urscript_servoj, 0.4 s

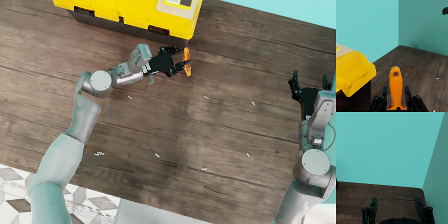R joints 12 9 2 -115 3 51 9, 576 -238 255, 95 12 -27, 12 -99 0, 70. L joints -24 27 21 -74 -25 4 -45, 584 106 145, 57 -81 -14, -82 -57 -1, 31. Camera 167 43 1325, 20 5 -98, 26 -97 0
servoj([0.2015, 0.1578, 0.0372, -2.0119, 0.0463, 0.8887, 0.1623]) # right
rq_move(0) # right
servoj([-0.4156, 0.4680, 0.3585, -1.2868, -0.4361, 0.0776, -0.7867]) # left
rq_move(143) # left

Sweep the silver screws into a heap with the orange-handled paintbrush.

servoj([-0.2805, 0.5922, 0.2721, -1.3830, -0.5064, 0.0531, -0.8448]) # left
rq_move(255) # left
